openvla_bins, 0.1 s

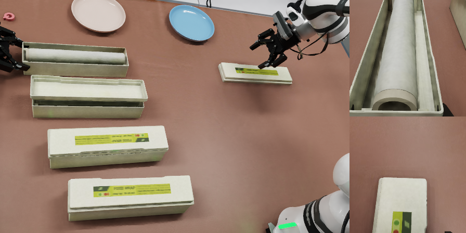R 306 -223 1248, -75 45 48, -23 -86 46, 88. L -455 -183 1007, 64 23 73, 22 86 -45, 81. Camera 892, 32 -51 -80

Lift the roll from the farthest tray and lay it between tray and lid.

117 128 124 128 128 128 255 128 128 128 128 128 128 115
